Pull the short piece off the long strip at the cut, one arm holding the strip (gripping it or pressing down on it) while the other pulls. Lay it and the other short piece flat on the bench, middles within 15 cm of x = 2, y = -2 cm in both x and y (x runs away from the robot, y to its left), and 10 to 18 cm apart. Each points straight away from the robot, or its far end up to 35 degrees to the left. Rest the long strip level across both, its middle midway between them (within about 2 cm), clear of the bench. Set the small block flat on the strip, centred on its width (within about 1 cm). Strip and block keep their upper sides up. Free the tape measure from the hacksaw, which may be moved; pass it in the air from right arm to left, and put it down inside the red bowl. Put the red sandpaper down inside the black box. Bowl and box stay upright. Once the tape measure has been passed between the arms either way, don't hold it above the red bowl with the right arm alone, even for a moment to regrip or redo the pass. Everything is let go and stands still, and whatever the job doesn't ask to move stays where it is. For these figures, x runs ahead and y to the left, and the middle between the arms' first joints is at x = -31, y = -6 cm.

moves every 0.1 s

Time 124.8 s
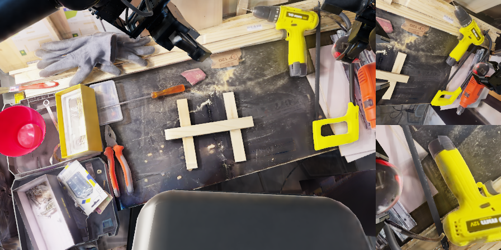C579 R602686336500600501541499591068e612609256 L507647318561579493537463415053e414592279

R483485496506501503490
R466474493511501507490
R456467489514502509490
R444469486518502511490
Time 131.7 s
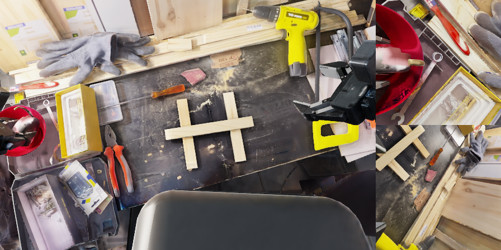C579 R560650299445571544562500578087e621627208 L395695284519594529584500445050e375577216

hold
hold
hold
hold
L499489498
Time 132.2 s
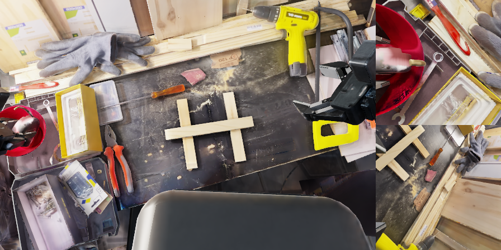C579 R559650299445571544562500578087e621627208 L395695284519594529584500445050e375577216

L498477497
L503456501
L509442503
L532451518502496500500
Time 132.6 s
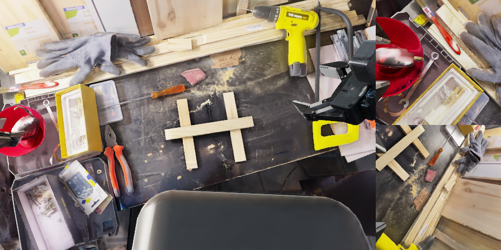C579 R559650299445571544562500578087e621627208 L397678283517594528585500448050e375569210

L552466529503492500500
L566477536503493499500
L564483537503493499500
L565489539503494498509
